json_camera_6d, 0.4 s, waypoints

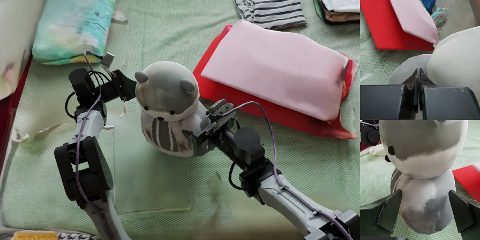R 49 8 828, -66 -59 46, 75 -58 32, 87. L -107 -104 940, 90 -42 16, 20 7 -98, 0. Camera 960, -12 -47 -87
{"right": {"position": [0.049, 0.008, 0.828], "rotation": [-0.077, -0.556, -0.828, 0.747, -0.582, 0.321], "gripper": 0.087}, "left": {"position": [-0.107, -0.104, 0.940], "rotation": [-0.395, -0.907, -0.149, 0.204, 0.072, -0.976], "gripper": 0.000}}

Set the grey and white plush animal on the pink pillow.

{"right": {"position": [0.047, 0.004, 0.818], "rotation": [-0.065, -0.535, -0.843, 0.742, -0.590, 0.318], "gripper": 0.087}, "left": {"position": [-0.104, -0.102, 0.940], "rotation": [-0.386, -0.914, -0.128, 0.196, 0.055, -0.979], "gripper": 0.000}}
